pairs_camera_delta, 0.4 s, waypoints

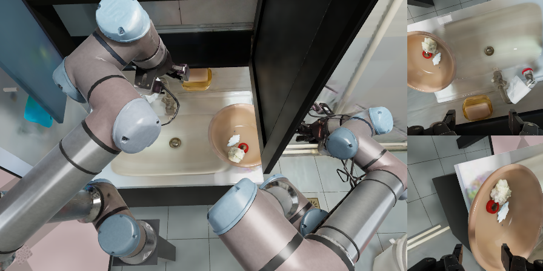R 342 -2 932, -45 12 88, -81 -47 -35, 55. L -99 -167 697, 11 8 99, -97 -20 13, 72. Camera 1008, -2 -48 -88

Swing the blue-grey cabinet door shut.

R: position x=+11 y=-19 z=-39 rotation rx=+0.0 ry=+0.1 rz=-0.1 grip=+1 | L: position x=+0 y=+0 z=+0 grip=+1
